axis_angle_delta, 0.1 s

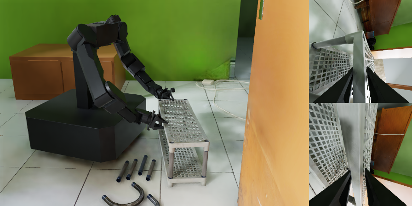R 440 -103 240, 88 33 -34, 31 14 94, 30. L 364 285 242, 87 -44 -25, 11 -31 94, 32. Camera 946 -1666 972, -32 88 -34, 94 34 0

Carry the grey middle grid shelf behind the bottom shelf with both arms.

right position: 0.2 0.2 0.5; rotation: 0.06 -1.00 0.00 0.6; gripper: 2.1
left position: 0.2 0.3 0.4; rotation: 0.72 0.70 0.02 0.8; gripper: 2.2
